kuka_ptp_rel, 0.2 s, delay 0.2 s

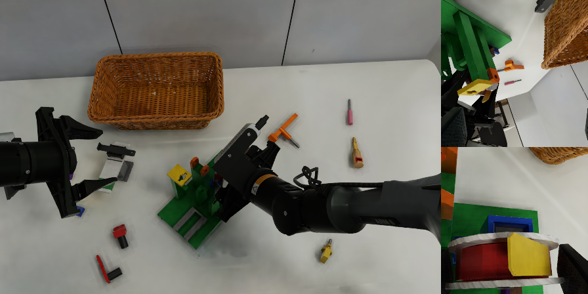R joints 51 102 -38 43 -23 -52, 312 -30 76, 66 36 -66, 68 -66 31, 68. L joints 7 77 -42 -56 51 -60, 291 185 194, 40 -62 -67, 92 25 31, 76. Camera -1 15 684, 52 -4 -85, -9 -100 0

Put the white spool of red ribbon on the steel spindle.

R: PTP_REL {A1 0.11, A2 0.32, A3 -0.24, A4 -0.05, A5 -0.37, A6 0.80}
R: GRIP(83.3)
L: GRIP(75.4)
